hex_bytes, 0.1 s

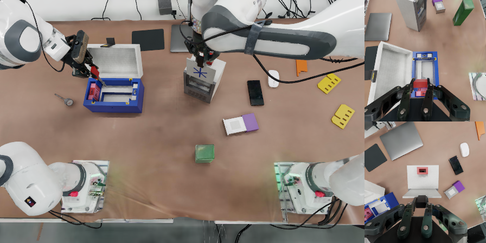R 61 598 448, 0 100 0, 90 0 -44, 27. L -404 677 455, 30 95 1, 0 1 -100, 36. Camera 933, -2 95 31, 100 2 0

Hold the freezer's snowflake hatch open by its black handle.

800800800800800800FFF7808037D2800800800FFF
